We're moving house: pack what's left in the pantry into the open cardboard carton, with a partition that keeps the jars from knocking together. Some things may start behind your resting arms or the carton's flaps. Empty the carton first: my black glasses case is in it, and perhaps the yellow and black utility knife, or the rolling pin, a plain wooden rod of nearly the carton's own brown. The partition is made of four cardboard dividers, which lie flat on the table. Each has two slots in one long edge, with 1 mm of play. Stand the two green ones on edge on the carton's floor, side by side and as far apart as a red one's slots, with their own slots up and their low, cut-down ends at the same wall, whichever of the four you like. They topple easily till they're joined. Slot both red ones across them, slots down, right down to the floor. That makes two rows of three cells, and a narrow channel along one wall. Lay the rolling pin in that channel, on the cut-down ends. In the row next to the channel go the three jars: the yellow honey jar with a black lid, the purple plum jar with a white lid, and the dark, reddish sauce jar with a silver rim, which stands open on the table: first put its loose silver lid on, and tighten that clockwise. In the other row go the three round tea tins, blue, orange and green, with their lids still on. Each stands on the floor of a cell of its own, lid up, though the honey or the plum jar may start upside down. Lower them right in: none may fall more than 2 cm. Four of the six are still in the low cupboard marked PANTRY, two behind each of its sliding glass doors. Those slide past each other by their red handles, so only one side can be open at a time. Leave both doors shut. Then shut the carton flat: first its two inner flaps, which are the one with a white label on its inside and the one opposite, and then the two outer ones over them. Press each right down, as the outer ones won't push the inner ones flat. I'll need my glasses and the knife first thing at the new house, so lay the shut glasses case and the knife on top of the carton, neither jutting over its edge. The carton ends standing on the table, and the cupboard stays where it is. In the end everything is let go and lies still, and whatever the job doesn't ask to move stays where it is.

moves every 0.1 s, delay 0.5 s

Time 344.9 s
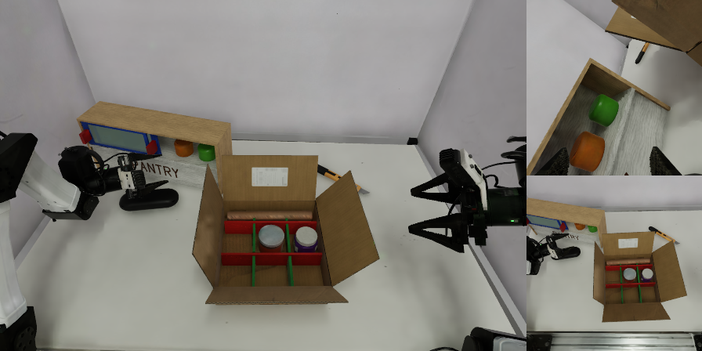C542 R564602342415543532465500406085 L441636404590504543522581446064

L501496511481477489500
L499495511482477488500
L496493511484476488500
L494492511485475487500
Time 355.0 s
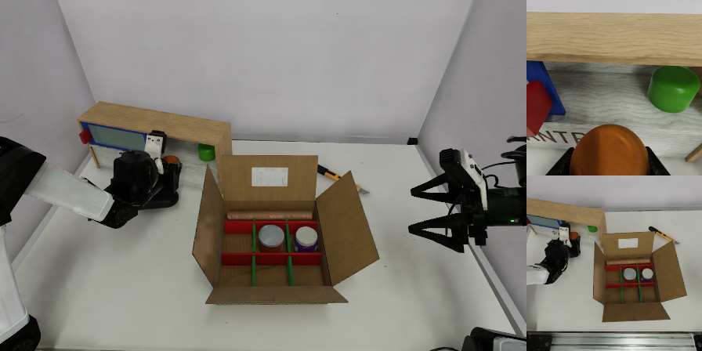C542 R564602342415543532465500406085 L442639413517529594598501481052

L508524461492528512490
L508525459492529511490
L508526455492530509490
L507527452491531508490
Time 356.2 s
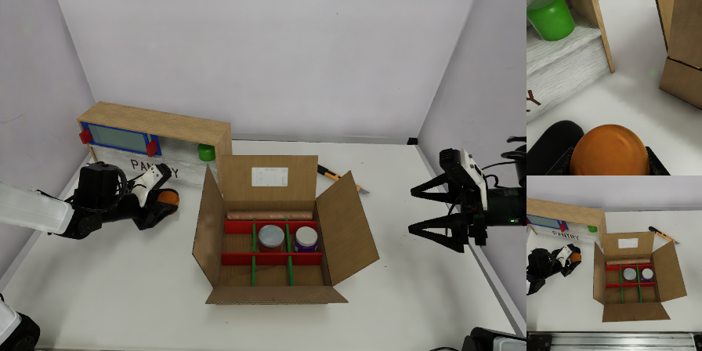C542 R564602342415543532465500406085 L446648386562550561562516424052

L503500430494529483490
L503495433495527480490
L502494440497523479490
L502494445498520478490
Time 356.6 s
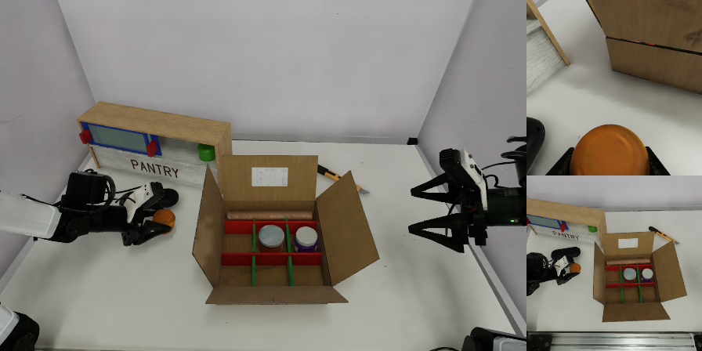C542 R564602342415543532465500406085 L445651371577551538538511408052

L501505457499515482490
L501516467498511485490
L501517475497508489490
L501518480496505492490
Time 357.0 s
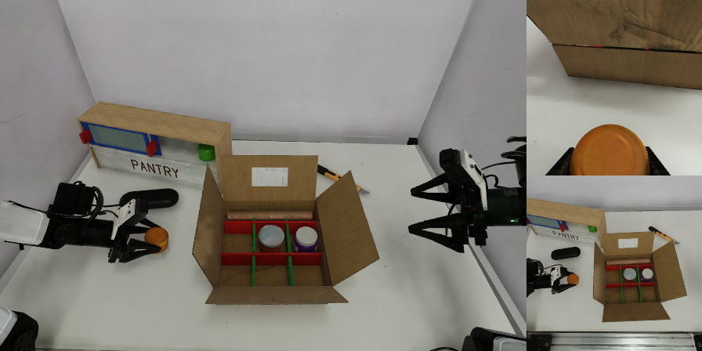C542 R564602342415543532465500406085 L444650357589540519518507402052

L502513484497504494490
L502515485495503495490
L501516483493503496490
L501514482493503496490
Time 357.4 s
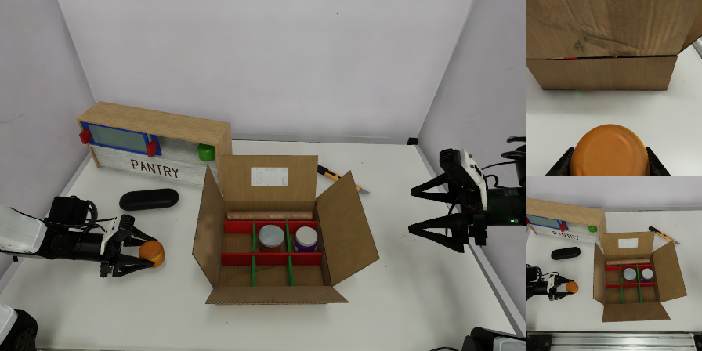C542 R564602342415543532465500406085 L444654350595530511510506401052

L501512481493503496490
L501509482494503495490
L501509481493502495490
L501509480492502495490
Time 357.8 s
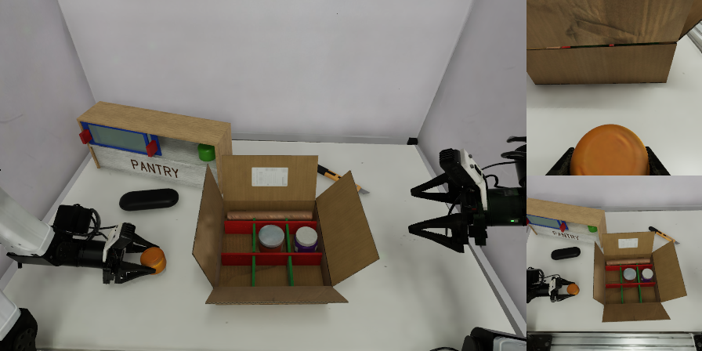C542 R564602342415543532465500406085 L444657351595529511509508401052

L501510479490502495490
L501507480490502496490
L501504481490502495490
L501502481491502495490
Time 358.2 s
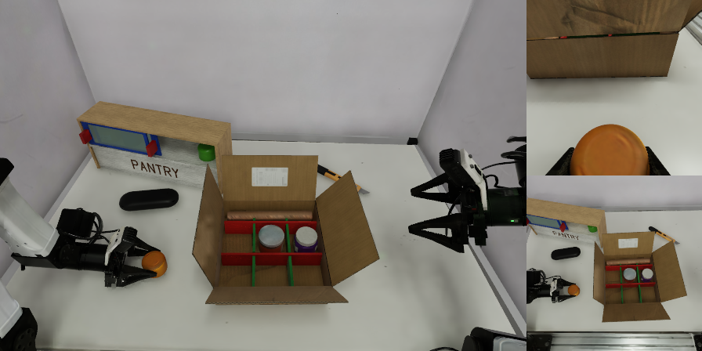C542 R564602342415543532465500406085 L444661351595529510508508401052

L502502481491502495490
L501502481491502495490
L501502480490502496490
L501501483491502496490
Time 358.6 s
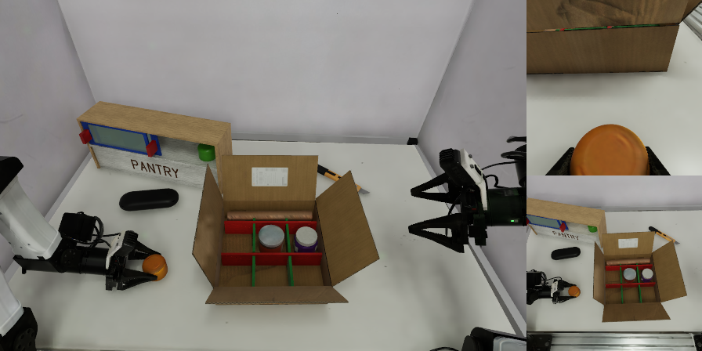C542 R564602342415543532465500406085 L444663350595529510508507401052

L501500489493502497490
L501500493495501498490
L500501496497500499490
hold
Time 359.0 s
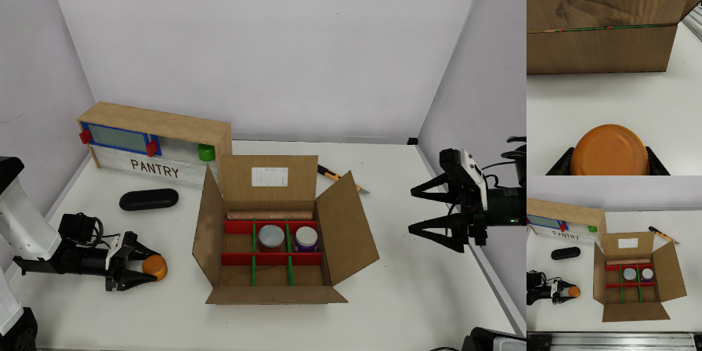C542 R564602342415543532465500406085 L444663348596528509508505400052

hold
L500500502
L500500502
L500500503
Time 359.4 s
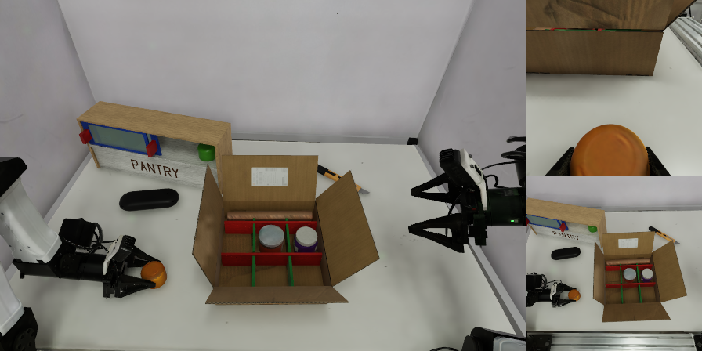C542 R564602342415543532465500406085 L444663346596526506507500400052

L500500502
hold
hold
hold
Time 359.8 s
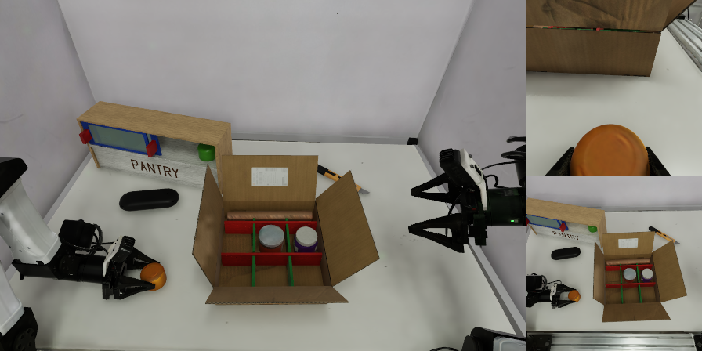C542 R564602342415543532465500406085 L444663345597526506507498400052

hold
hold
L500501500500500501526
L500501500500500501526
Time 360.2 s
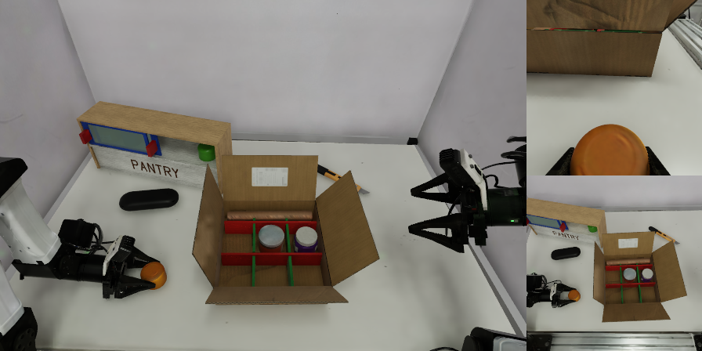C542 R564602342415543532465500406085 L444663345597525506507499400052

L500501500500500501523
hold
hold
hold
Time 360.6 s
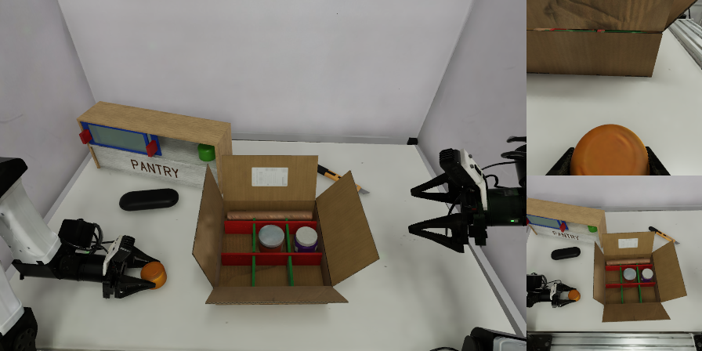C542 R564602342415543532465500406085 L444663345597525506507499400053

hold
L499503499498500505500
L498506497496500509500
L497508497495499513500
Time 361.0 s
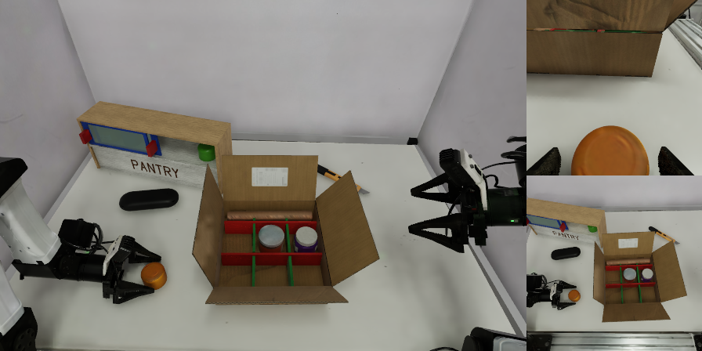C542 R564602342415543532465500406085 L444663345597525506507499400077

L497508498496499515500
L496507500497500516500
L497506501498500517500
L497504503500501517500
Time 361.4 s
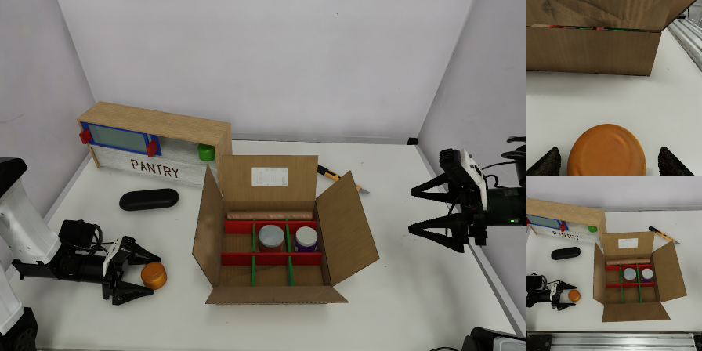C542 R564602342415543532465500406085 L444663344596527506507496400077

L497503503500501518500
L496502503501501522500
L496501504501501526500
L496499505501501528500
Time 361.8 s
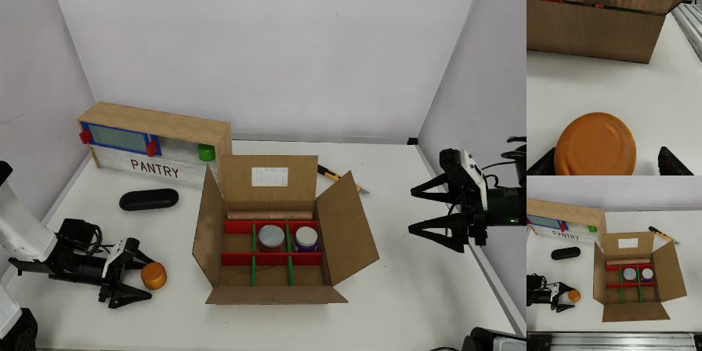C542 R564602342415543532465500406085 L442665343591540505510490401077

L495499506500500529500
L494500506499498528500
L493500505499497527500
L494499505500497524500
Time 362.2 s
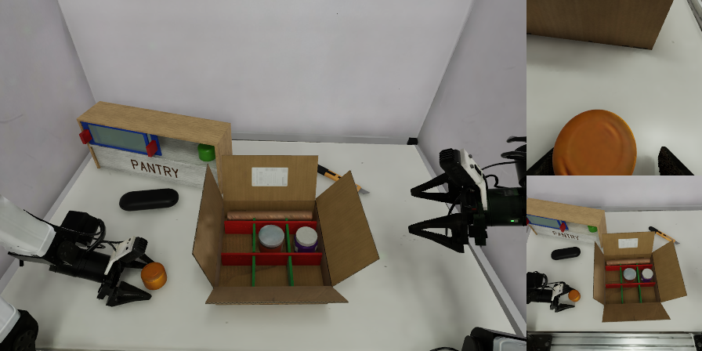C542 R564602342415543532465500406085 L442665343583556504509493401077

L495497506501497521500
L499495508502498516500
L503492510503500512500
L503492510504499508500
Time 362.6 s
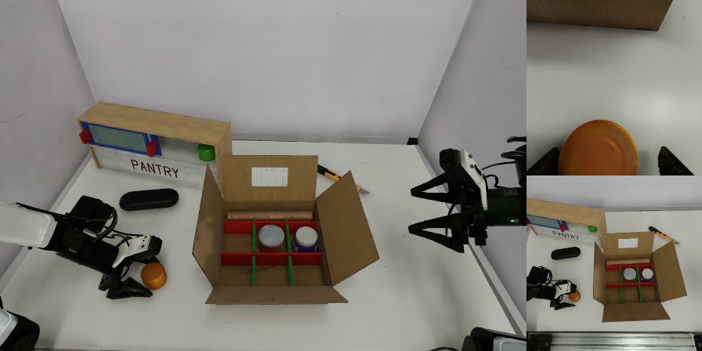C542 R564602342415543532465500406085 L443664343569572502507496400077

L502493510504499505500
L500496508503498503500
L501495507503499502500
L502494508503499501500
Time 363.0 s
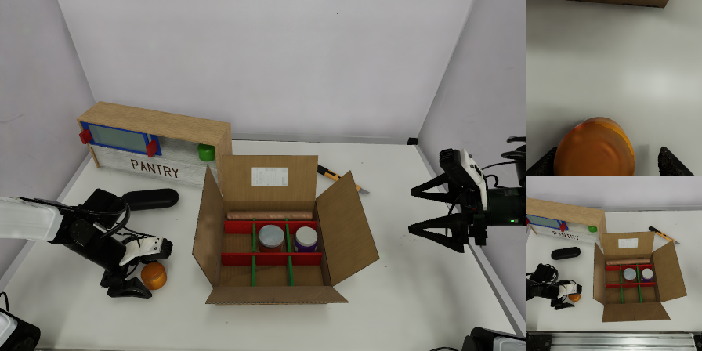C542 R564602342415543532465500406085 L442665343555583501507496400077

L502494508503499501500
L503494508503499500500
L503495506
L502497503
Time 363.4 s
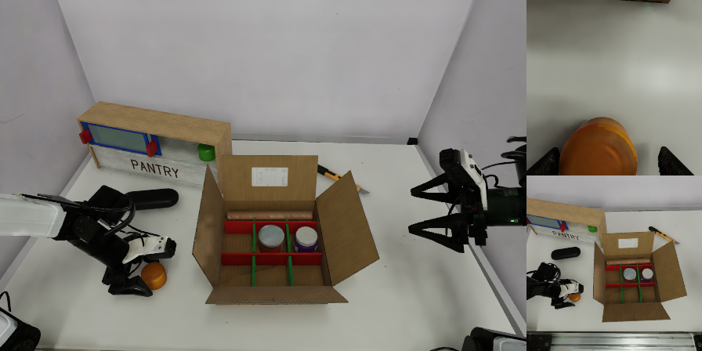C542 R564602342415543532465500406085 L442664343551586501507497400077

L501498502
L501498502
L501499502
hold
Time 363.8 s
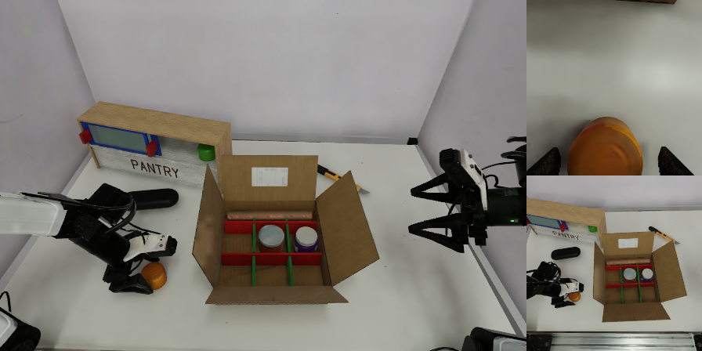C542 R564602342415543532465500406085 L442663345550587503508498400077

hold
hold
hold
L500500501500500500460
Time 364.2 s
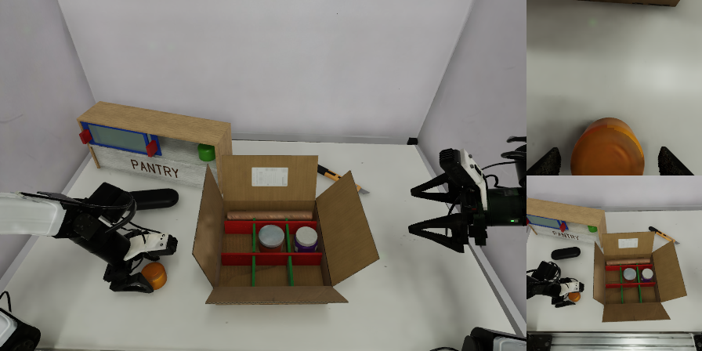C542 R564602342415543532465500406085 L443663345550587503508499400077

L500500501500500500460
L500500501500500500472
L500500500500500500484
L500500500500501500484
L500500500500501500484
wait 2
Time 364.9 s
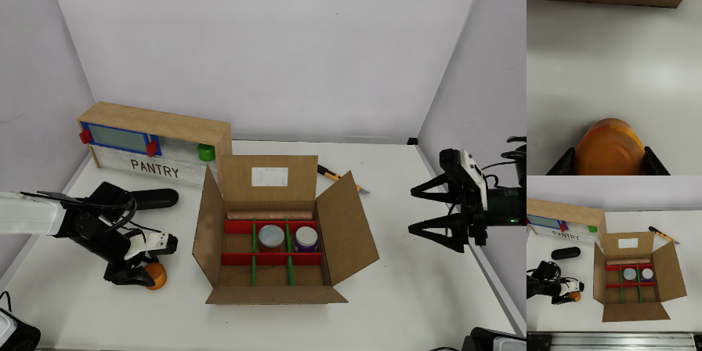C542 R564602342415543532465500406085 L443663345550586504508500400052

L500501498
L500502498
L500501498
hold
L499501499
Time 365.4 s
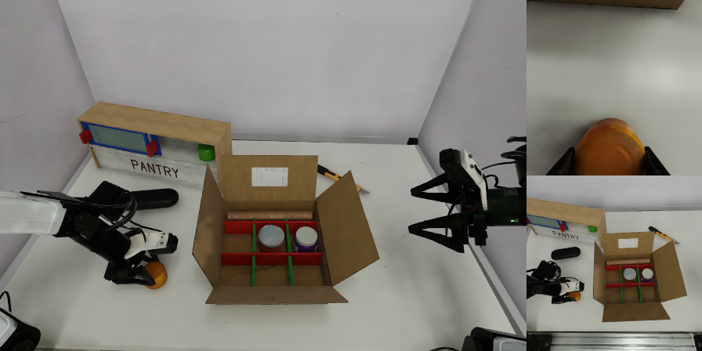C542 R564602342415543532465500406085 L443662346550586504508500400052

L500501499
L500501498
L500501498
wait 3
L496487493497500502490
L493473486494501504490
L494454500499498504490
L496440515506496503490
L499437529511494502490
L501439536512492502490
L503442537512492502490
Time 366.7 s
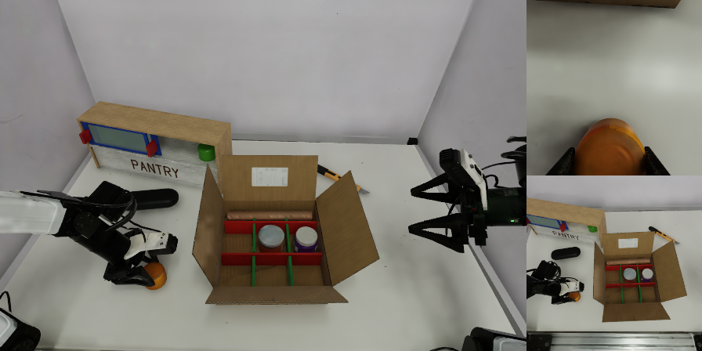C542 R564602342415543532465500406085 L443662345549587502508498400052

L505442538513491502490
L509444537512492501490
L512446535511492500490
L519448532509493499490
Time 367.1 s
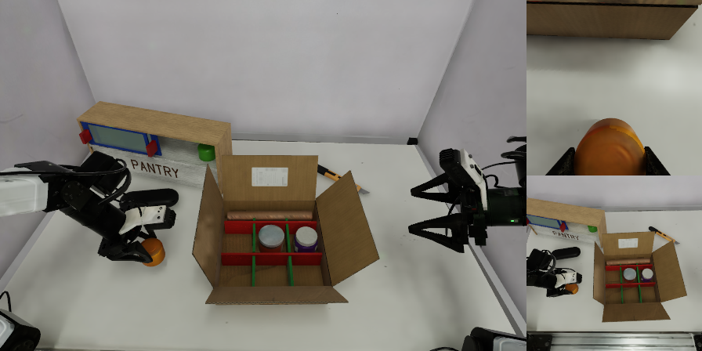C542 R564602342415543532465500406085 L444641352550586511509508401052

L524447529509494498490
L535452525506496497490
L543457521504498497490
L546473513500500498490
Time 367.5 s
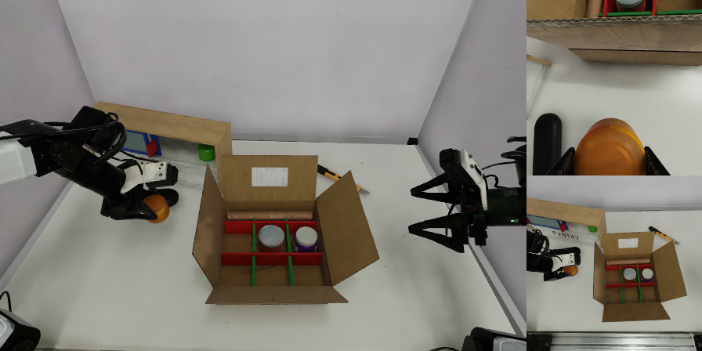C542 R564602342415543532465500406085 L447623363550582526513522403052

L545486507497501499490
L542495502495501499490
L527498502496499500490
L528500500496500500490
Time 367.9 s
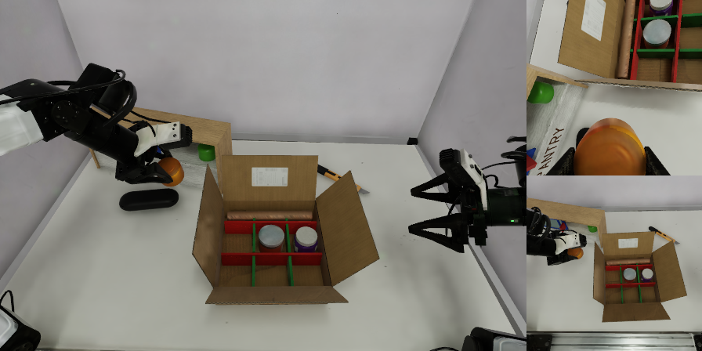C542 R564602342415543532465500406085 L459604373554577535514532406052

L530501497496501500490
L540502496495503499490
L531503497496501499490
L530507494495501500490
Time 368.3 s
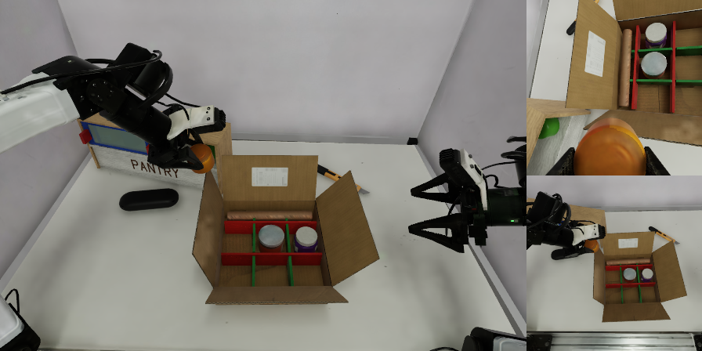C542 R564602342415543532465500406085 L474601374556577529508529405052

L531508491494502500490
L539508489494503499490
L532507491496502499490
L530511487494502500490
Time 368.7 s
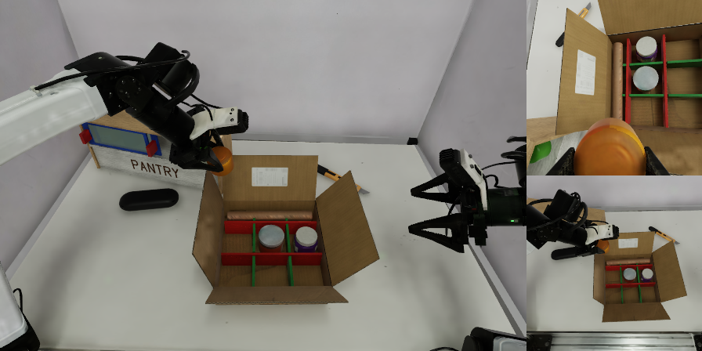C542 R564602342415543532465500406085 L485603372557579523503526403052

L530511486494502500490
L537511485494503499490
L529509487495502499490
L528513483494503500490
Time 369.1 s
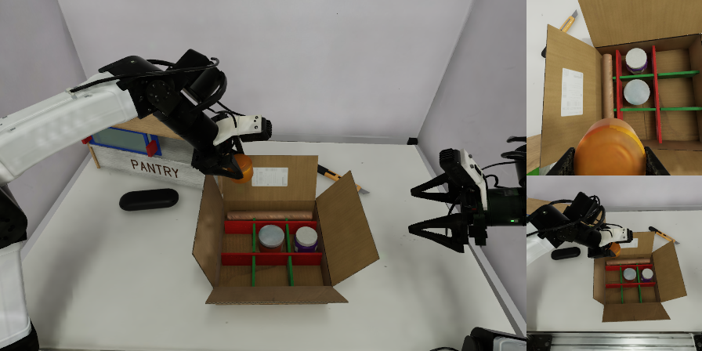C542 R564602342415543532465500406085 L493605370556581518499522402052

L528513482494503500490
L534514480493503500490
L526512485494502499490
L526516480494502500490
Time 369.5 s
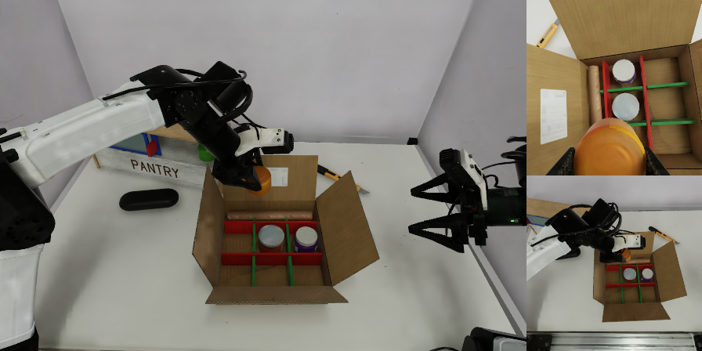C542 R564602342415543532465500406085 L502610366556582511494518402052

L525517479494502500490
L529519478494503500490
L533524476494503501490
L534526474494504501490
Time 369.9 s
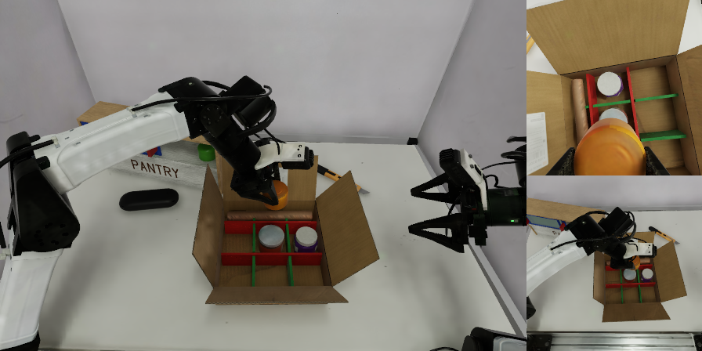C542 R564602342415543532465500406085 L512616360554584504487513402052

L527521478495503500490
L524519481495502499490
L521518484496501498490
L520514488497500497490
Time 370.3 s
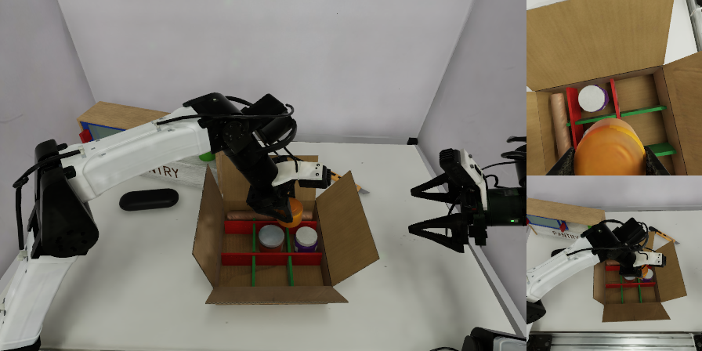C542 R564602342415543532465500406085 L517621355552585499483509402052

L518516493498500497490
L515517495498500497490
L512520496498499498490
L509518497498499498490
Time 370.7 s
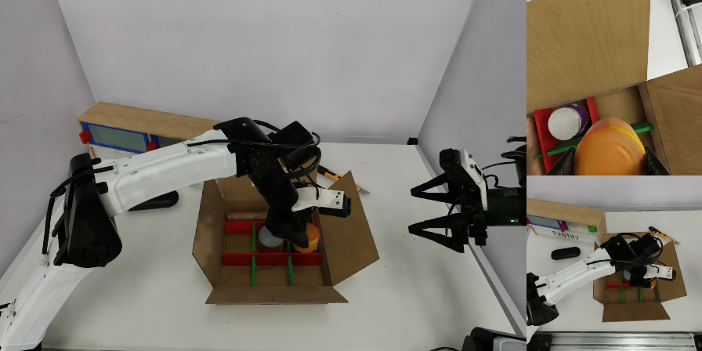C542 R564602342415543532465500406085 L525629347549587492477504403052

L506517497498499499490
L505514497
L503513497498498499490
L503512497497498500490
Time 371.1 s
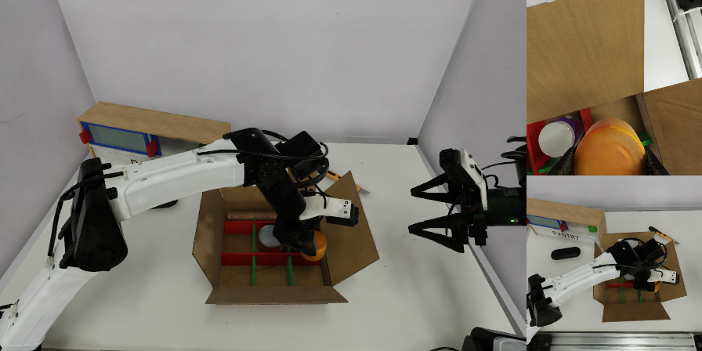C542 R564602342415543532465500406085 L528633345550586491476504403052

L502509497
L503506497
L503505497
L503503497
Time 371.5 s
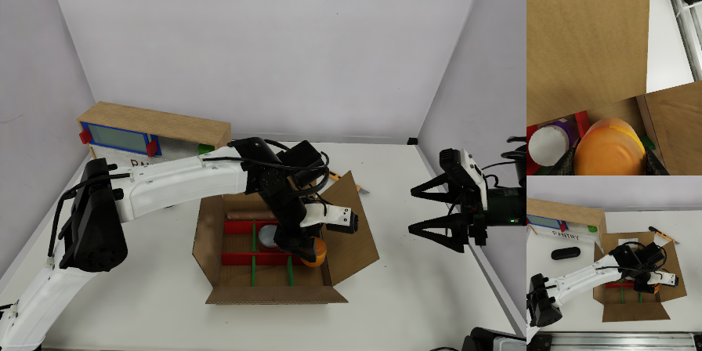C542 R564602342415543532465500406085 L528638345549587490475503403052

L504498498
L504498498
L504498497
L504498497
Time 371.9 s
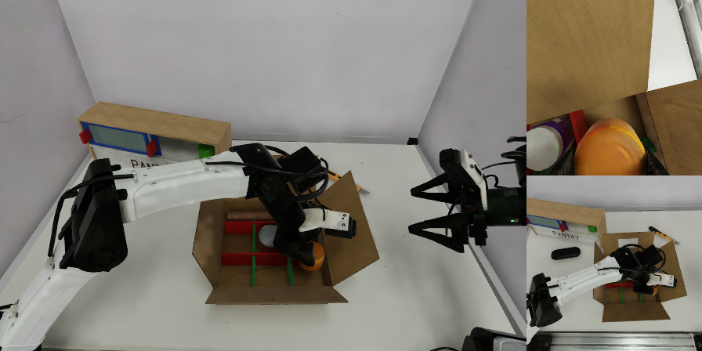C542 R564602342415543532465500406085 L528641344547587489476501403052

L503497497
L502496498
L501495499
L501495500
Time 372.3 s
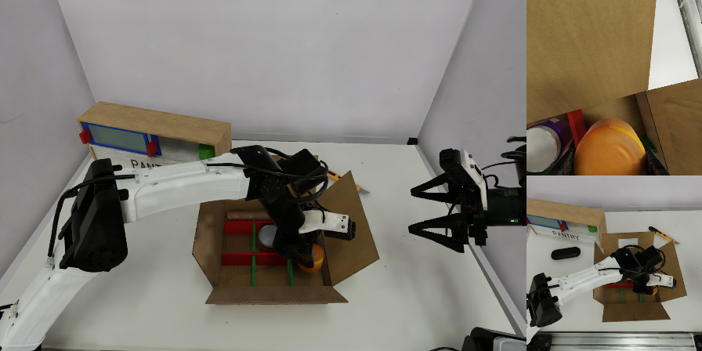C542 R564602342415543532465500406085 L528642344548587489476501403052

L500494500
L500493500
L500493500
L501498500
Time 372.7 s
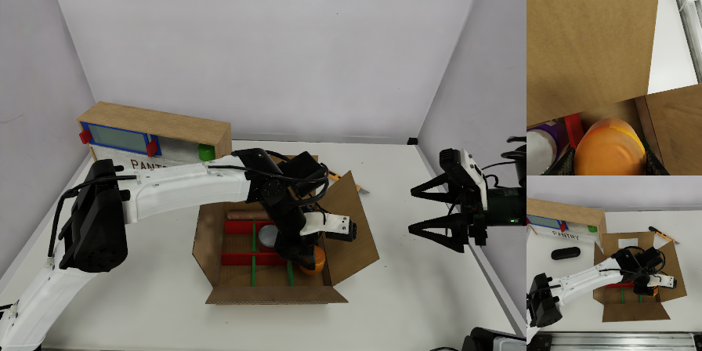C542 R564602342415543532465500406085 L529643344549587489477500403052

L502503501501501498490
L502510501
L502516501
L502518501
L503518502
L503518502
L504517502
